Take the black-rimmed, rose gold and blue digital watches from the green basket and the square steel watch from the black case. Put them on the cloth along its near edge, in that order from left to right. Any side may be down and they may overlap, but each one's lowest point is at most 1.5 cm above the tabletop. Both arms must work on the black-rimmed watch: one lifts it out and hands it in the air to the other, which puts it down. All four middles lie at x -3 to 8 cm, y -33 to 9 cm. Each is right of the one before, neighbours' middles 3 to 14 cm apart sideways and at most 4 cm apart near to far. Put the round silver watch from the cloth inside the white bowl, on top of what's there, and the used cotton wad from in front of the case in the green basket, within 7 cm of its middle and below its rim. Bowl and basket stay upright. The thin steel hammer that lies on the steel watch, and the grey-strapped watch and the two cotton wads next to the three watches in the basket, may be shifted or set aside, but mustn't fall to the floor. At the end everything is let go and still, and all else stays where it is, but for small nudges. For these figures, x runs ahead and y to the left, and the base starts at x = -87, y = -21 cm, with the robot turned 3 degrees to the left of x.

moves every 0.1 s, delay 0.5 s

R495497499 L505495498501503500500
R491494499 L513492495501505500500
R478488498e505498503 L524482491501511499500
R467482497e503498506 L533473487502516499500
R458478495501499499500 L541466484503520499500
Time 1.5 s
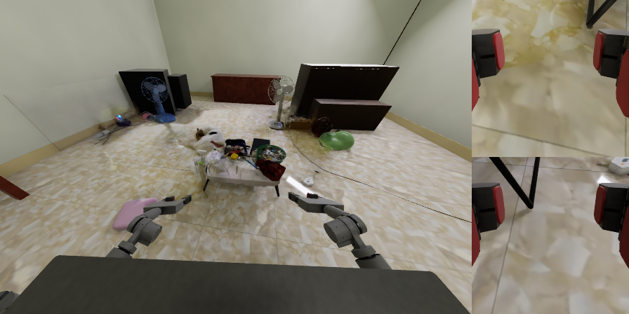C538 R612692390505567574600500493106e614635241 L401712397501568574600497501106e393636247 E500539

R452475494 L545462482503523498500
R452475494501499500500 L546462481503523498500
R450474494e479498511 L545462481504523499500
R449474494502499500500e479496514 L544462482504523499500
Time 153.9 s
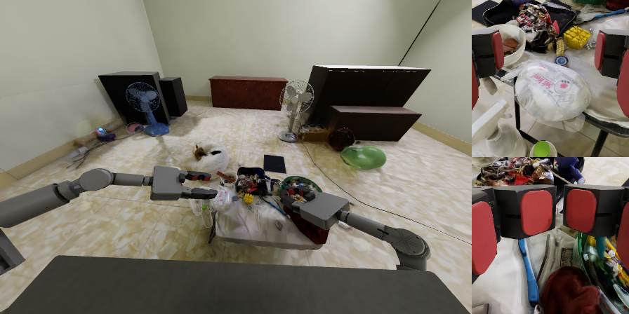C539 R573659370458552574587501548002e610635228 L466647371580550534537504407106e336587279 E500539

R518531509
R512522507
R508517504e496500502
R504505502500500500527e496500504
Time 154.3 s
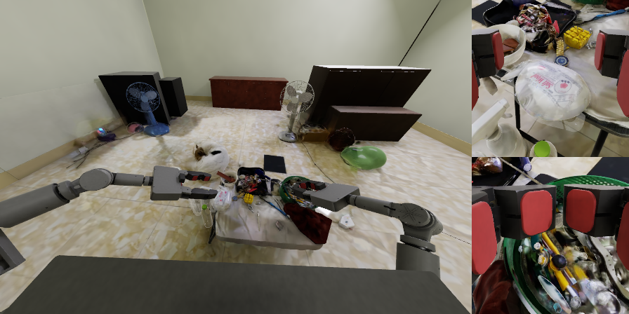C539 R594662380467561572591500542002e617633245 L466647371580550534537504407106e336587279 E500539

R500498501500500500527
R499493500500500500533
R500490500
R500486500500500500540
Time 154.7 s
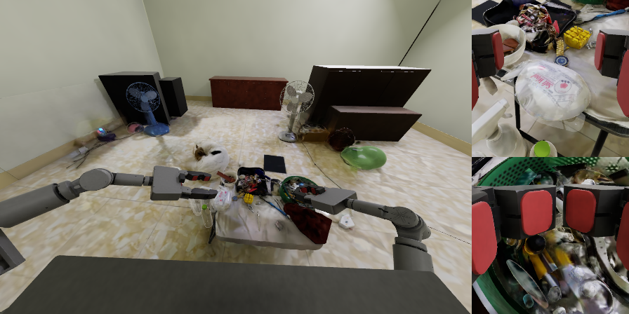C539 R601674383467562571591499542002e618633244 L466647371580550534537504407106e336587279 E500539

R500484500500499500540
R500490501500499500540
R500497500500500500540
R500499500500500500515
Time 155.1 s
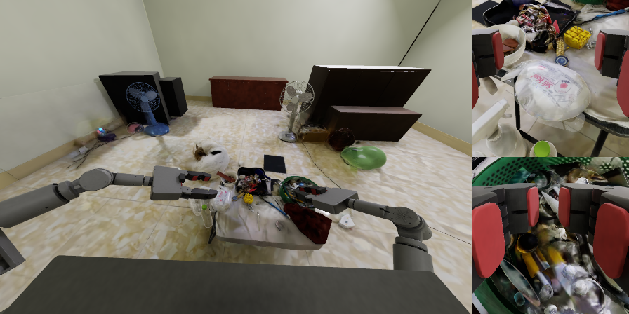C539 R602674383468562571591500541026e617633245 L466647371580550534537504407106e336587279 E500539

R500499500500500500517
R500499500500500500507
hold
hold
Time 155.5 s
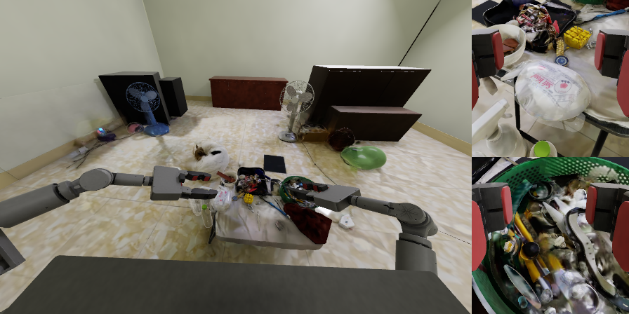C539 R602669384467562571591500542098e618632247 L466647371580550534537504407106e336587279 E500539

R497499503499502502500
R494499505497504504500
R487497512495508508500
R480496518493511511500
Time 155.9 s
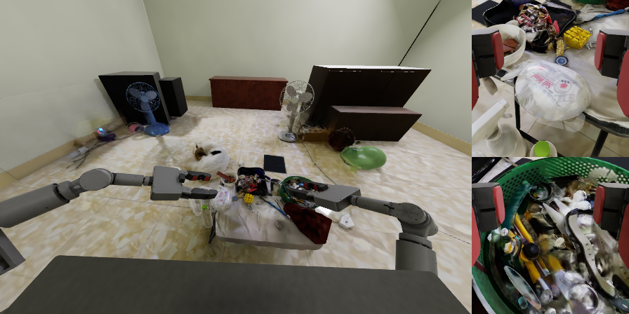C539 R602668384467562571591500542106e618632248 L466647371580550534537504407106e336587279 E500539

R476495521491514513500
R473494523490516515500
R477496520491513513500
R484499515493510511500
R489508510496506506500
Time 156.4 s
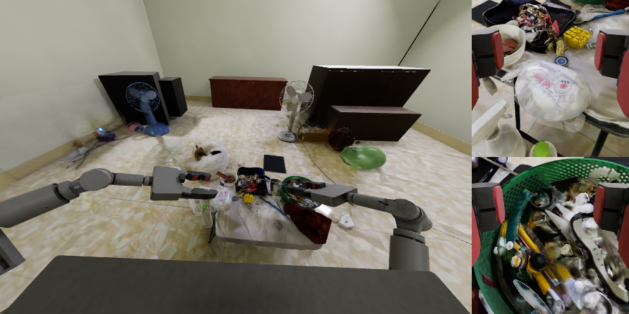C539 R599668387468563571594510533106e615632252 L466647371580550534537504407106e336587279 E500539

R493515506e487500499
R502514506e493500499
R508511505
R514505507
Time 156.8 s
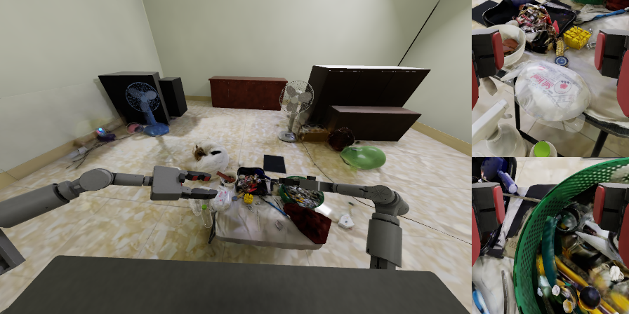C539 R588667396469565569594532512106e605630262 L466647371580550534537504407106e336587279 E500539

R518501508
R519498509
R519498509
R512493506
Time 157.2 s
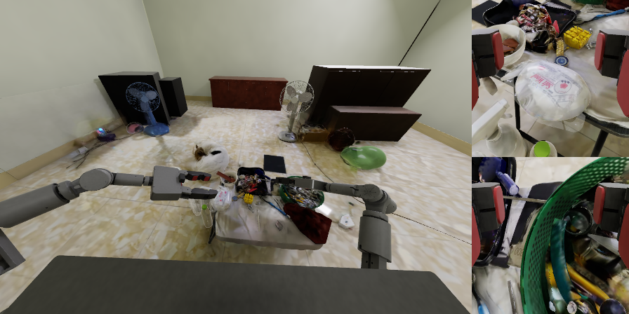C539 R586672399469566568593535508106e601629265 L466647371580550534537504407106e336587279 E500539

R508488504
R493484498502501500500
R481482493503501500500
R467491488506502501500
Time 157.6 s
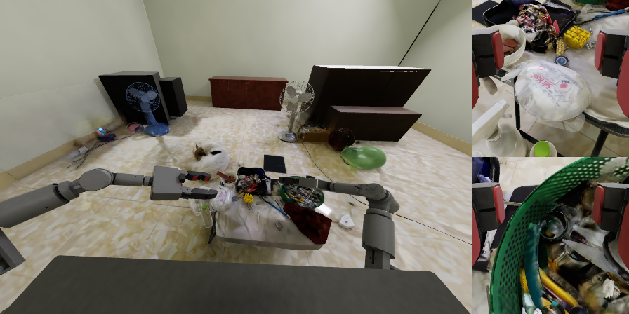C539 R594673402469566568593535508106e605627267 L466647371580550534537504407106e336587279 E500539

R455499485508503502500e455517457
R463502488507503501500e458511462
R471505491505502501500
R485509495503501501500
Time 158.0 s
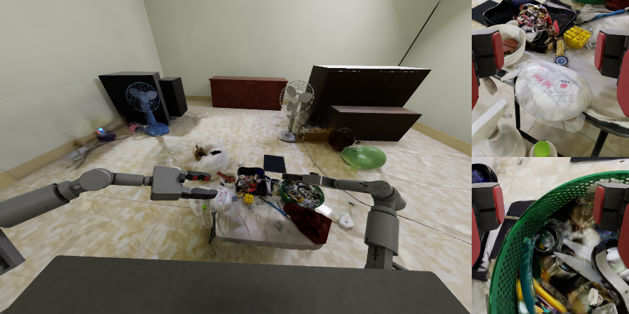C539 R596667403470564571593535507106e605627267 L466647371580550534537504407106e336587279 E500539

R495511499
R499512500
R500511500
R500506500
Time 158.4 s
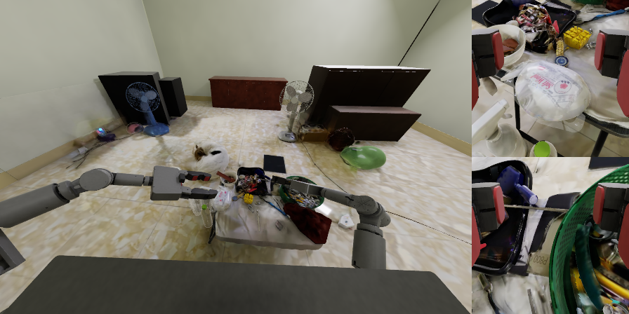C539 R578667398471557577593536508106e591632254 L466647371580550534537504407106e336587279 E500539

hold
R503500499
R505500498
R509500497
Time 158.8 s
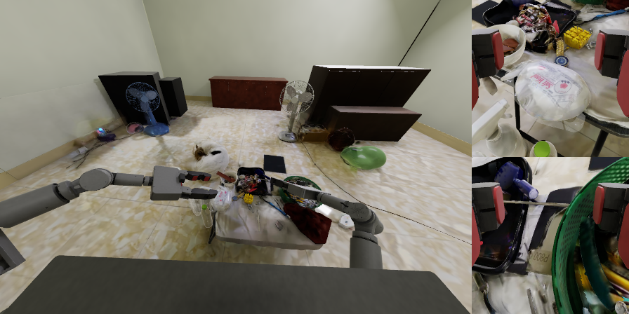C539 R577671398472555578593535508106e588633249 L466647371580550534537504407106e336587279 E500539

R512500496
R514500496
R514500496
R511500497
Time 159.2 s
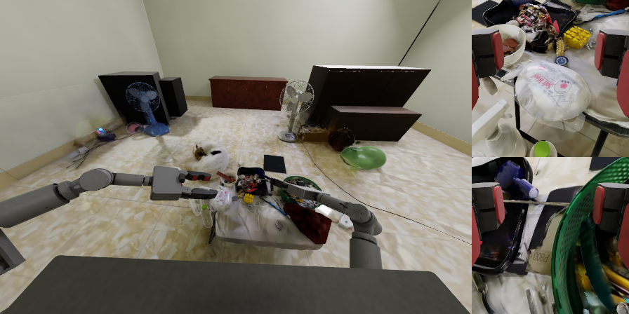C539 R577671398472555579593536509106e588633249 L466647371580550534537504407106e336587279 E500539

R507500498e500499501
R503493499e497498504
R502487499
R504485499501497498500
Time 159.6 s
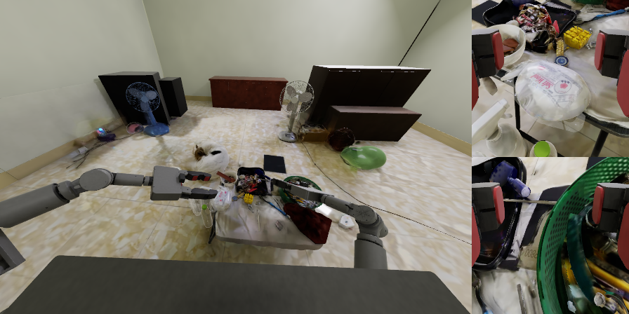C539 R581671396472555579593536509106e590634248 L466647371580550534537504407106e336587279 E500539

R508483500504493496500
R513489500507487492500
R519496500510483490500
R521499500511481489500
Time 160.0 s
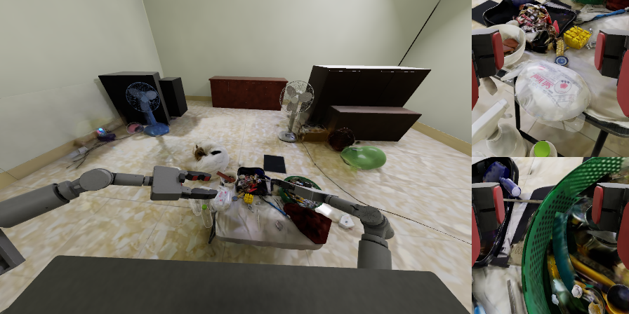C539 R585671395472556578593536508106e592634249 L466647371580550534537504407106e336587279 E500539

R523499500511481489500
R520497500510483490500
R518497500508485491500
R512498501506490494500
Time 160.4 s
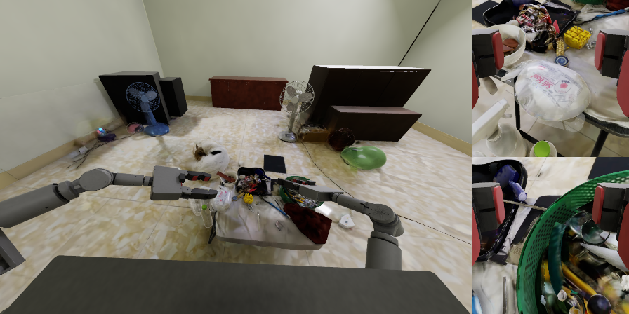C539 R588666395465553578593526524106e600633251 L466647371580550534537504407106e336587279 E500539

R507498501504494497500
R504499500501497499500
hold
Re496500502
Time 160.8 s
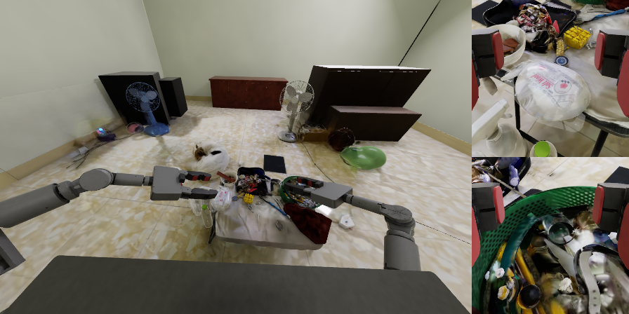C539 R597667394454549574586506550106e616631254 L466647371580550534537504407106e336587279 E500539

Re495500502
hold
hold
hold
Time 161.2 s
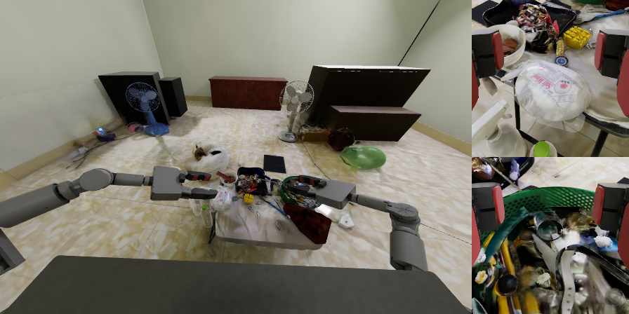C539 R600667394450548572582500557106e621629257 L466647371580550534537504407106e336587279 E500539

R499502501501500500460
R498505502502500501460
R497509504502500502508
R496513506502500502493
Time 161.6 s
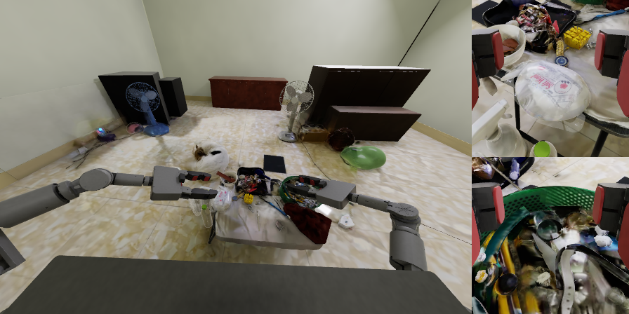C539 R600667394450548572582500557106e621629257 L466647371580550534537504407106e336587279 E500539

R495515507503500502500
R495517507503500502512
R496517505
R497517503501500501506
R499513501500500501512
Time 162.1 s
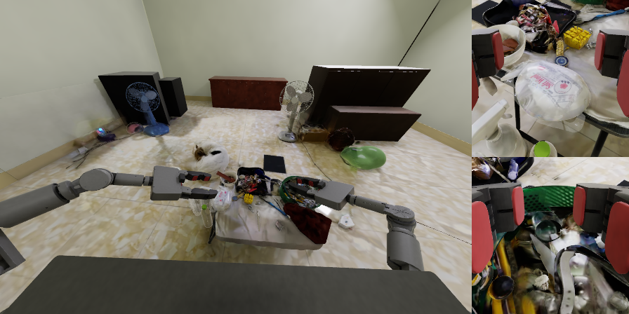C539 R599670395449545573582500557054e619629257 L466647371580550534537504407106e336587279 E500539

R500510501
R500506500500500500460
R500503500500500500460
R499501500500500500474
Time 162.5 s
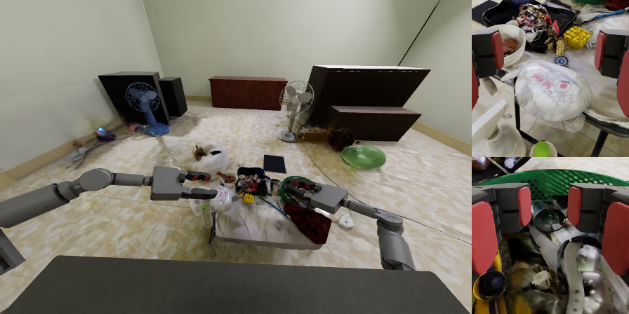C539 R598678397448542574582500557058e618629258 L466647371580550534537504407106e336587279 E500539

R499500500
R500501500
R500501500
R500501500
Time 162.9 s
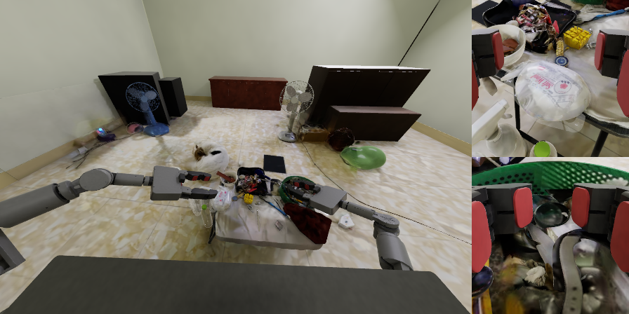C539 R598680398448541575582500557026e618629259 L466647371580550534537504407106e336587279 E500539

R499502500
hold
hold
R500497500
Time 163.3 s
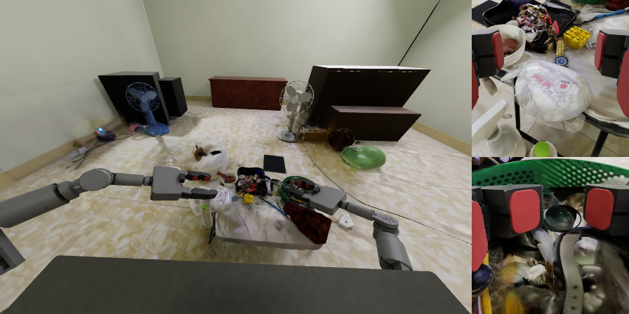C539 R598681398448541575582500557010e618629259 L466647371580550534537504407106e336587279 E500539

R500493500
R501487499
R501481498
R501482498
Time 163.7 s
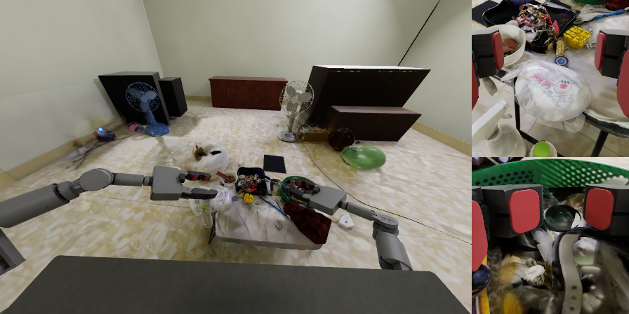C539 R598681398448541575582500557010e618629259 L466647371580550534537504407106e336587279 E500539

R501483498
R500490499
Re495500501
hold
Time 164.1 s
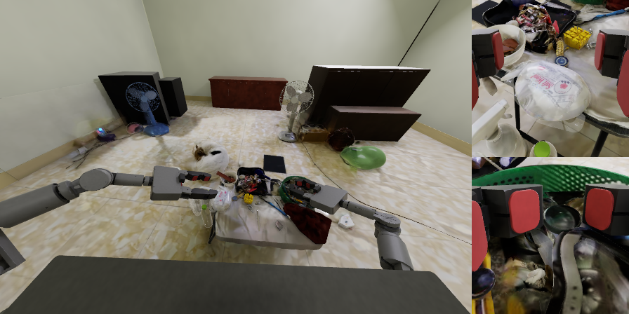C539 R598677398448541575582500557010e618629259 L466647371580550534537504407106e336587279 E500539

hold
hold
hold
hold
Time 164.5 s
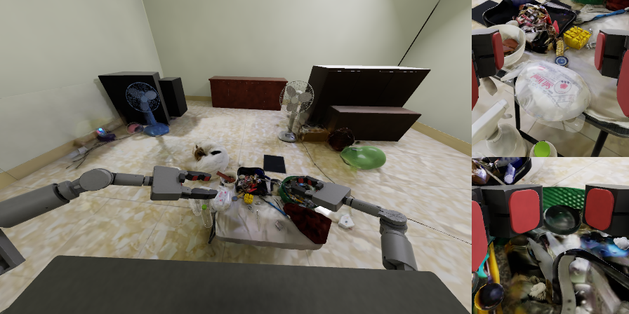C539 R598672397448541575582500557010e618629258 L466647371580550534537504407106e336587279 E500539

hold
R498494497
R495489495
R484481489
R475475483
R459481480497502503497
R447491480495505506497
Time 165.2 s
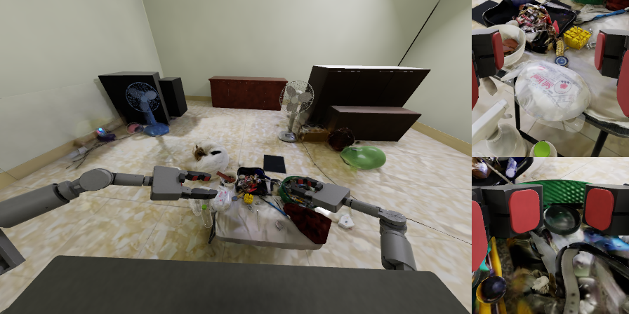C539 R598673397448542574582500557010e617629258 L466647371580550534537504407106e336587279 E500539

R441497479494505506497
R442497480494505506497
R442497481495504506497e448499477 L506501499500500499500
R441498481495504506497e448495476 L513503498501500498500e501501502
